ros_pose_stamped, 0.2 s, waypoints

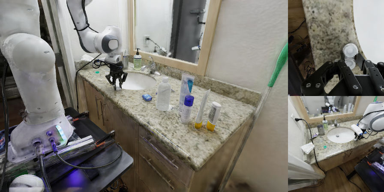R 412 98 15, 1 0 -100, 97 -22 1, 34. Camera -94 -581 380, 66 60 -45, 68 -73 2
pose: {position: {x: 0.4117, y: 0.0982, z: 0.0150}, orientation: {x: 0.782, y: 0.624, z: 0.002, w: 0.003}}
gripper: {position: 0.0337}

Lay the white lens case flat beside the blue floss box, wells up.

pose: {position: {x: 0.4138, y: 0.0976, z: 0.0150}, orientation: {x: 0.782, y: 0.623, z: 0.002, w: 0.003}}
gripper: {position: 0.0000}
